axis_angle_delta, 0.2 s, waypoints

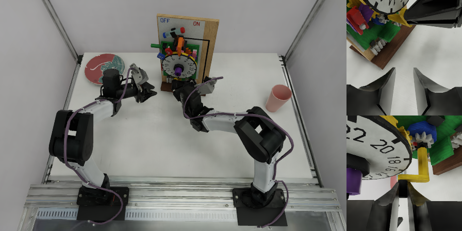R 437 20 180, 98 14 -17, -10 -44 -89, 14. L 417 123 156, 43 -88 -22, -90 -41 -13, 30. Camera -169 18 962, 49 2 -87, 1 -100 -1

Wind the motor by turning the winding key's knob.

right position: -0.2 0.2 -0.2; rotation: -0.94 0.33 0.04 0.2; gripper: 0.0
left position: 0.0 0.0 0.0; rotation: 0.54 -0.82 -0.18 0.4; gripper: 3.1
